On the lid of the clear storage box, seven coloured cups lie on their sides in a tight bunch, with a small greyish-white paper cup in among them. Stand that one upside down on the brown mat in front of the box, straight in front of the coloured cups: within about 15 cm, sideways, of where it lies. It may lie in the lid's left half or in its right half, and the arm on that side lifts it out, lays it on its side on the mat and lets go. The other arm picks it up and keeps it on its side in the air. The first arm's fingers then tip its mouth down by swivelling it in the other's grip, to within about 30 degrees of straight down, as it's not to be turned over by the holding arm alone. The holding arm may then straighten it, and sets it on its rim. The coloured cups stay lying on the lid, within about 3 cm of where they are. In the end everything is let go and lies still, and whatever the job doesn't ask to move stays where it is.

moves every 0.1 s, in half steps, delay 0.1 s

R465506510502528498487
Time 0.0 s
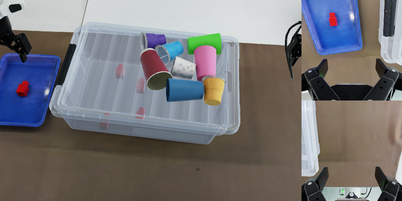C559 R613671379500600498600500494088e606620263 L396682392494599492597504477088e401620278

R431514520504556498487
R400520530504578496487
R384524535504588494500
R384526537504592492500
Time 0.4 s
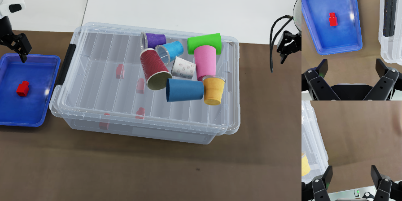C559 R604672381500600498594499467075e605620264 L396682392494599492597504477088e401620278

R392524540504594492500
R398518544503594490500
R401514548503594490500
R399514550503594488500
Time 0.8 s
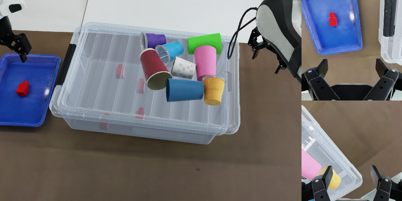C559 R585677385502600498568497426075e601621269 L396682392494599492597504477088e401620278

R397514548501594488500
R397514546497594488500
R397514546497594490500
R397514548497594490500
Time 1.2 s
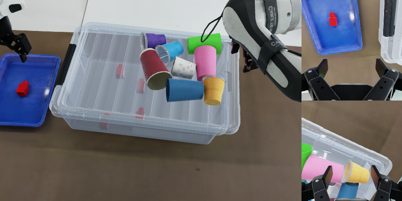C559 R568680390505600496525495403075e596626278 L396682392494599492597504477088e401620278

R397514550498594492500
R430506538500566492500
R462500528500538496500
R491492519500518496500
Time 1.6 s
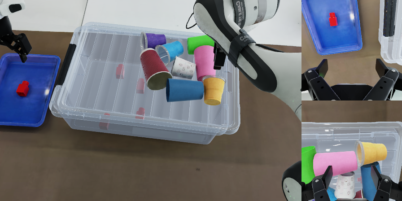C559 R553684395506600493484494402075e590633289 L396682392494599492597504477088e401620278

R507486510500510498500
R508484504500506498500
R504486502
R502492502
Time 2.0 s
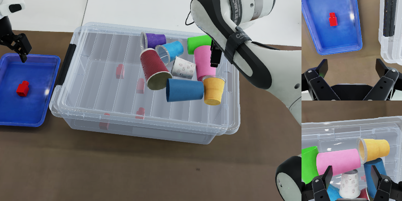C559 R553683396506600493479494402075e588635292 L396682392494599492597504477088e401620278

hold
R500504504
R500506502
hold
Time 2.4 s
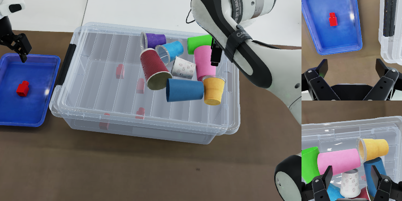C559 R553682397506600492478494403075e588636292 L396682392494599492597504477088e401620278

hold
hold
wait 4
R460498508508500504500
R419496517516500505500
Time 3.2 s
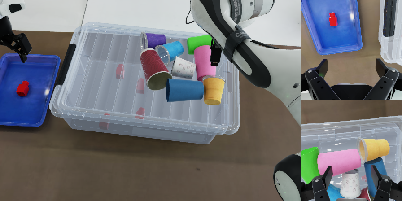C559 R552683397506600492478494403075e588636293 L396682392494599492597504477088e401620278

R387510525519500509500
R371528526519500509500
R401570520506500504500
R437606514494500498500
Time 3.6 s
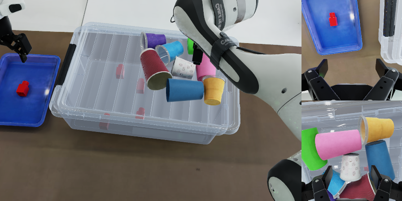C559 R537683399503600500478501402075e584637292 L396682392494599492597504477088e401620278

R473620510488500495500
R494618508484500495500
R502596506488500497500
R504574504492500498500
